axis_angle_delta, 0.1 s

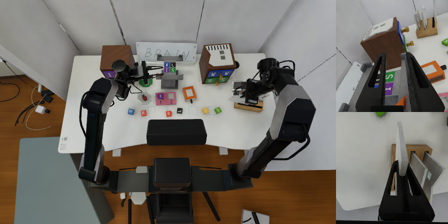R 323 -344 192, 15 18 -97, 98 -18 12, 5. L 445 36 225, 9 -99 6, -90 -10 -42, 28. Camera -10 8 983, 32 0 -95, -2 -100 0

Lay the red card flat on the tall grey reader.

right position: -0.1 3.1 2.0; rotation: 0.61 -0.72 0.32 6.5; gripper: 0.0
left position: 0.2 0.0 0.0; rotation: 0.09 -0.77 0.63 0.6; gripper: 2.8
